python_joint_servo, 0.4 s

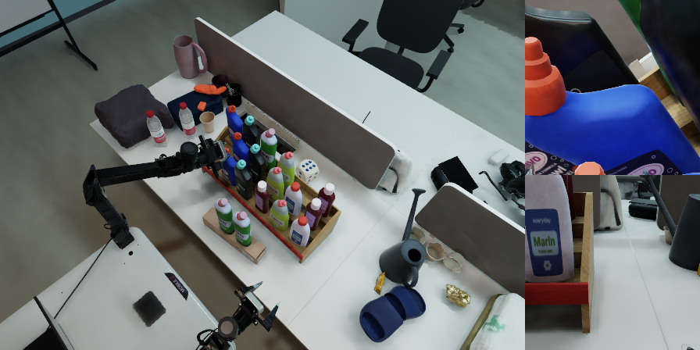R joints 1 3 0 3 2 -1, 249 -309 175, 100 -3 -3, -3 -100 2, 88. L joints -19 89 74 0 -12 32, 493 179 293, 95 -10 -30, -26 -80 -54, 52. Camera 46 -476 1364, 37 37 -85, 71 -70 1
right.servo_j([0.019, 0.044, 0.000, 0.050, 0.041, -0.019])
right.gripper.move(0.088)
left.servo_j([-0.335, 1.552, 1.287, -0.006, -0.217, 0.552])
left.gripper.move(0.052)

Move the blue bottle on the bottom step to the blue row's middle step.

left.servo_j([-0.333, 1.571, 1.300, 0.001, -0.216, 0.555])
left.gripper.move(0.005)
